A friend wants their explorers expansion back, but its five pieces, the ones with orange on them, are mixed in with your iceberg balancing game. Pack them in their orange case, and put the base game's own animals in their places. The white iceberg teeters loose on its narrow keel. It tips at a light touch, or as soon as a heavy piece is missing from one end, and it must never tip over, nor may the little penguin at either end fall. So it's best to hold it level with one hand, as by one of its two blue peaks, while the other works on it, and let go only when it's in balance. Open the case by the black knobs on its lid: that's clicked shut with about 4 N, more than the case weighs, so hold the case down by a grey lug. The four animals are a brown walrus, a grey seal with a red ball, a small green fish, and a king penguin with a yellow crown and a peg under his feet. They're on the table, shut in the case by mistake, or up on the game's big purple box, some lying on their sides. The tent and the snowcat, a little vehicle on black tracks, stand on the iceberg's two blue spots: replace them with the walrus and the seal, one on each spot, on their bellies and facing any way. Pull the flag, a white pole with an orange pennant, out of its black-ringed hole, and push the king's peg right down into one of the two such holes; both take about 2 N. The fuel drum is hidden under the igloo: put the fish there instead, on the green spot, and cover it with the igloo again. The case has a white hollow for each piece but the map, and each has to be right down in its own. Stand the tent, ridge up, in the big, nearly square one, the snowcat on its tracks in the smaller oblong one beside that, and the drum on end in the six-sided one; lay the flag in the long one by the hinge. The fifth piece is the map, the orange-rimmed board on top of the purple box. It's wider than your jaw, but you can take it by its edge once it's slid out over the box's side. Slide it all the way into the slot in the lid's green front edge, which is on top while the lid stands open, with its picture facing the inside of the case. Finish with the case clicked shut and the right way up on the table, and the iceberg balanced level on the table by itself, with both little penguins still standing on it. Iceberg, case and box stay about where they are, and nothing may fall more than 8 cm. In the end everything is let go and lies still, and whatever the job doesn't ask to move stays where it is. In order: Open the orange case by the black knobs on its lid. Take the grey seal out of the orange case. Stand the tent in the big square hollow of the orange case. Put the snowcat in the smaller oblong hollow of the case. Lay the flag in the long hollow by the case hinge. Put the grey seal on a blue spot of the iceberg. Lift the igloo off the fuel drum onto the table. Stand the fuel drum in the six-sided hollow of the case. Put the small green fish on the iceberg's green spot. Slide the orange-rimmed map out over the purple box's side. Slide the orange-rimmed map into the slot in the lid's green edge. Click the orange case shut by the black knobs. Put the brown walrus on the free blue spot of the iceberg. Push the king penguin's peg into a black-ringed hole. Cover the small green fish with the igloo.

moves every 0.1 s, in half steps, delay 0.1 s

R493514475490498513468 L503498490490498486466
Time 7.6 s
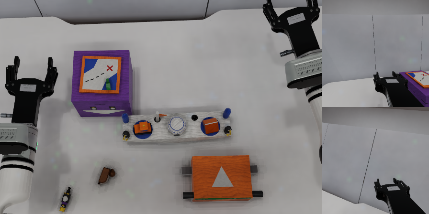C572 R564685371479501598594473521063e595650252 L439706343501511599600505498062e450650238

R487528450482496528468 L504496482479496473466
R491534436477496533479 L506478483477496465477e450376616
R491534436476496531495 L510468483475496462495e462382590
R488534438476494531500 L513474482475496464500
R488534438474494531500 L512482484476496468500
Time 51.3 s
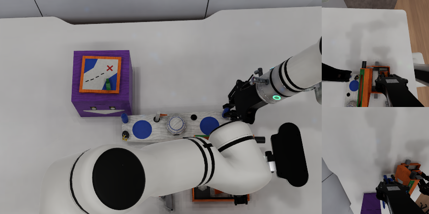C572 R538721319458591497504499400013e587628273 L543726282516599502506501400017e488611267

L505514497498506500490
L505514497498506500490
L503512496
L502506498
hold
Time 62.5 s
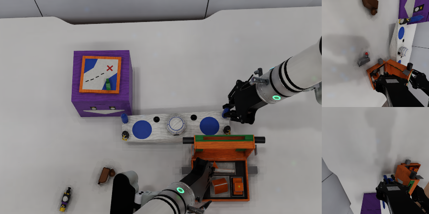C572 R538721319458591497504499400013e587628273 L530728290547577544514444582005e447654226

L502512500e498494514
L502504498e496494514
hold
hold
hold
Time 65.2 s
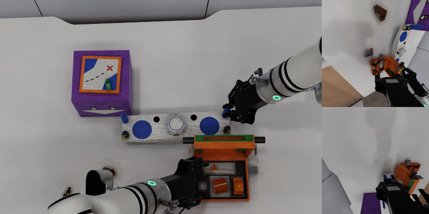C572 R538721319458591497504499400013e587628273 L524715283561574527504463593051e428639236

L455504490484496486500e467440520
L456512494483494490500e481480491
L469504492485494488500
L481502493487492492500
L479518489484494488500
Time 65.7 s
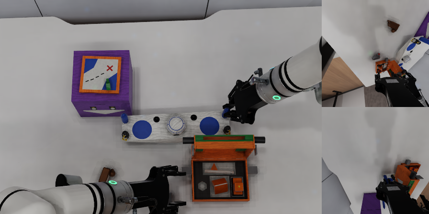C572 R538721319458591497504499400013e587628273 L514716279570570518499476597052e420629236

L474532484480498483500
L470534482474492482500
L485524488480496485500
L491522493485498488500
L493520493489498490500
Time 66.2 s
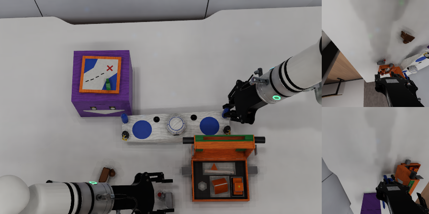C572 R538721319458591497504499400013e587628273 L508722276577563509496490599052e424638229

L495516493491498493500
L495512495493498493500
L496510497495500495500
L496510499495500495500
L498510500495500495500
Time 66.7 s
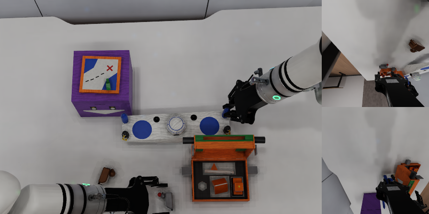C572 R538721319458591497504499400013e587628273 L506727275580559506494497600052e428642230

L498508498495500495500
hold
hold
L502496502
hold
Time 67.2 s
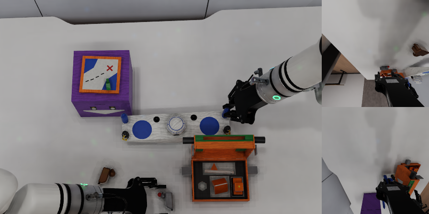C572 R538721319458591497504499400013e587628273 L506728274582557505494500600052e431644231

hold
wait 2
L504508501
L508516501
L516526500
L522534501
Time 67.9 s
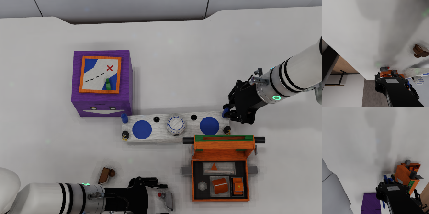C572 R538721319458591497504499400013e587628273 L507730275582558505494500600052e433645232

L516524500
L510510499
L504502501502498500460
L502502500502500500460
L498502498500500500461
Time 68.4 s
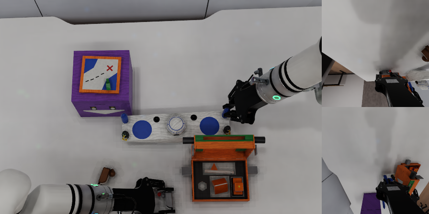C572 R538721319458591497504499400013e587628273 L510734275582557505494499600039e438647234

L496504497498500500464
L498504498500500502464
L498504498500500502464
L496494497
L496486497
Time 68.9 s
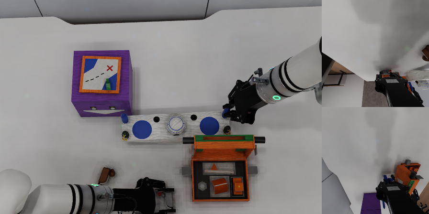C572 R538721319458591497504499400013e587628273 L510734275582557505494499600037e436646234

L497458508507504507490
L496436516513508512490
L491434525522510519490
L486448526527512526490
L490458531530514528490
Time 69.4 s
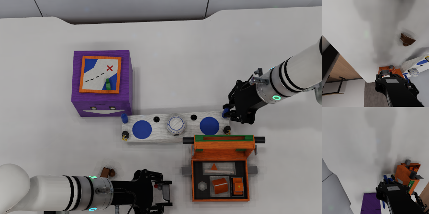C572 R538721319458591497504499400013e587628273 L508723278575565508499490600037e425637234

L492462531530512528490
L492470531528510530490e488402573
L494476531528512530490e511388594
L494480529526514530490
L501484520520514519490
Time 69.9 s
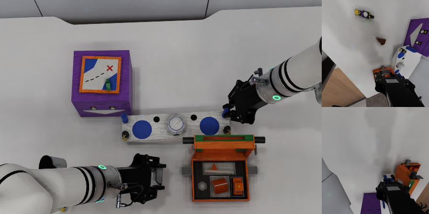C572 R538721319458591497504499400013e587628273 L504716286556580519509471595037e421617247

L497488522521512523490
L491494525520506529490
L494492529522508533490
L492498529517506535490
L496496532517506535490
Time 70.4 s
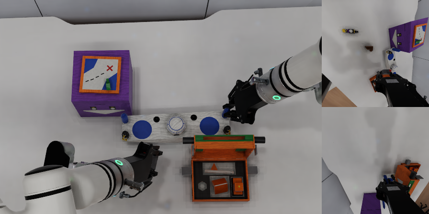C572 R538721319458591497504499400013e587628273 L501715293536588530525460588037e426618252

L498496530513506536490
L496498528511506538490
L496502528509508538490
L495504525507508539490
L495506525505508539490
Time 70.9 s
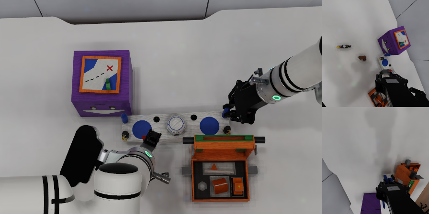C572 R538721319458591497504499400013e587628273 L498716300508592538542462582037e444620262

L494508527503508539490
L493514525501508540490
L495514524499508538490
L501508510497506522490
L499508510497504520490
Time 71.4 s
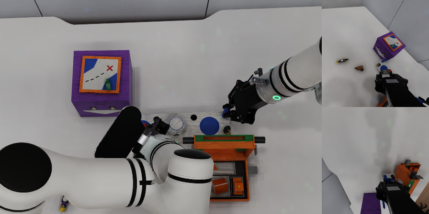C572 R538721319458591497504499400013e587628273 L496719307480590540558478578037e467620267

L495510509497506524490
L501510508497506522490
L499506504498504514490
L499506506498504512490
L497508508498504516490
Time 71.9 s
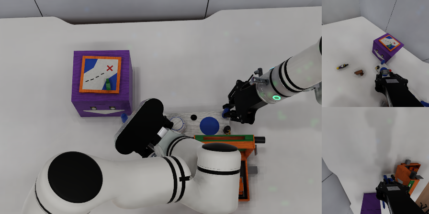C572 R538721319458591497504499400013e587628273 L495721309467586539564490576037e479622265

L499508508498504518490
L501508506496506518490
L503506505499504510490
L506502501
L504500499
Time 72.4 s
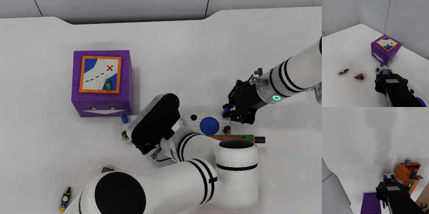C572 R538721319458591497504499400013e587628273 L494723311458582538567500574037e489625261

hold
hold
L504500499496500497490
L507504495491498495490
L505508497495498495490
L502512500
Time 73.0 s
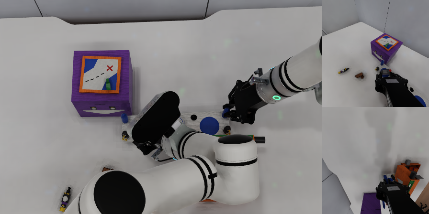C572 R538721319458591497504499400013e587628273 L495723310460584536567501574037e489625261

L500512498
L501508496
L498504498498500500514
L498502500498500500514
L498502498498500500512
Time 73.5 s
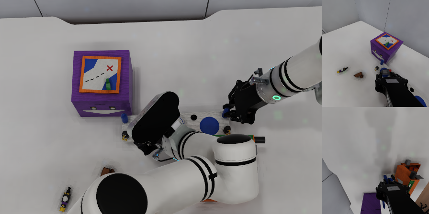C572 R538721319458591497504499400013e587628273 L495725311460584536567501574043e489626261

hold
hold
hold
hold
L502494498
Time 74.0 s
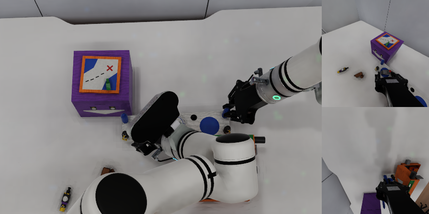C572 R538721319458591497504499400013e587628273 L495725310460585535567501574050e489625261

L505486495
L513464492498506500500
L521446493496512497500e484446530
L520454501491522495500e471444532
L517470508487532494500
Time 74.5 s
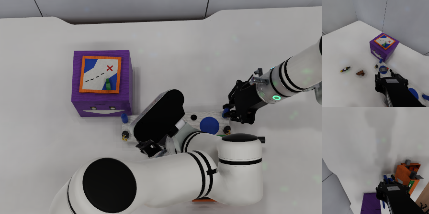C572 R538721319458591497504499400013e587628273 L498718308464587534572502570050e486619265

L519484511487534492500
L520490505485532492500
L522494505485532492500
L521496507485530490500
L521500507485530490500
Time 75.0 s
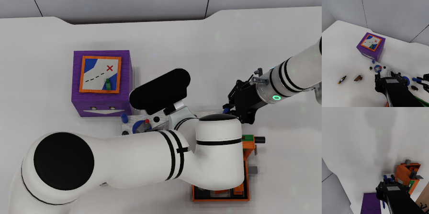C572 R538721319458591497504499400013e587628273 L504715310480593531590505543050e476612269

L521500507485530492500
L521504507487528492500
L517504506489522492500
L514504504491518495500
L508502503494508497500
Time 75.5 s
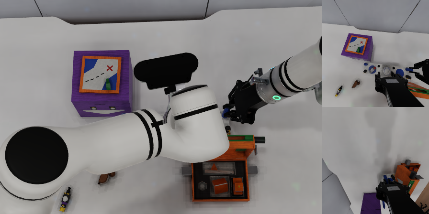C572 R538721319458591497504499400013e587628273 L509715311493597523598503517050e471611270

L508504503495510495500
L512508502493516495500
L512508504493516495500e504500499
L510506501492512497500
L506502503496506499500
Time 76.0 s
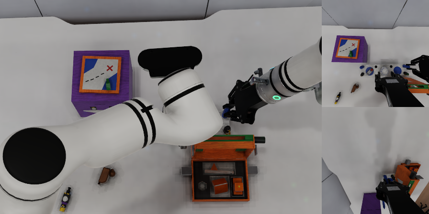C572 R538721319458591497504499400013e587628273 L511717312499599517600500504050e471612270

hold
hold
hold
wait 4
L500508500
L500516502
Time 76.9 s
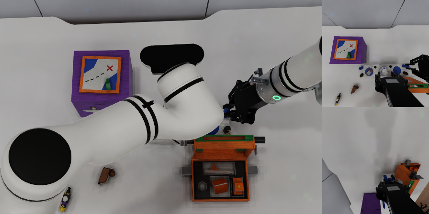C572 R538721319458591497504499400013e587628273 L512717312500599516600500503050e473613270

L501530504
L497540506
L498530502
L498516500
L500506502502498498460
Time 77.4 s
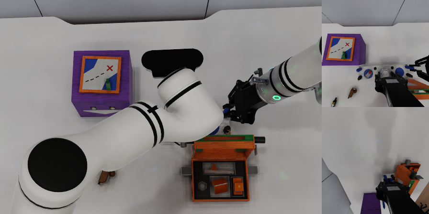C572 R538721319458591497504499400013e587628273 L512723313500599516600500503050e475617268

L498504502500498498460
L496502501500500500463
L496502501500500500464
L498502498500500500464
L498502498500500500464
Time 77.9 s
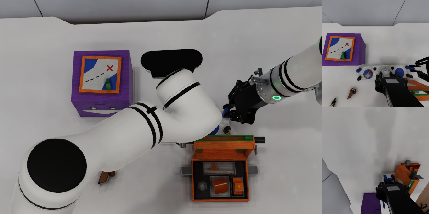C572 R538721319458591497504499400013e587628273 L512723313500599517600499503037e475617268

L498492500
L498484500
L498446502
L502410502
L501398504
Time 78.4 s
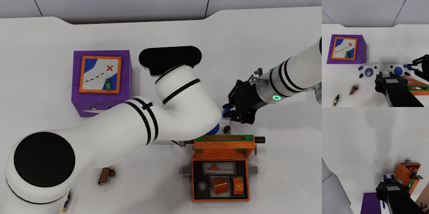C572 R538721319458591497504499400013e587628273 L512717312500599516600499503037e472613270

L500404500
L487456476502508500490e469450506
L476502454502516500490e455472502
L476520456500514502490
L478526467500514500490
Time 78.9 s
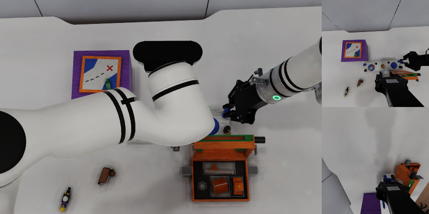C572 R538721319458591497504499400013e587628273 L509705307501599517600500497037e464601272

L479538461502516500490
L474544452500514502490
L478546457500516500490
L477546463500514500490
L477546463500512500490
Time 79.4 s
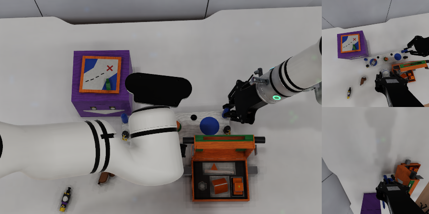C572 R538721319458591497504499400013e587628273 L504715297503599517599500484037e457605271

L488534472500508500490
L496532483
L501530496
L500528500
L500522500
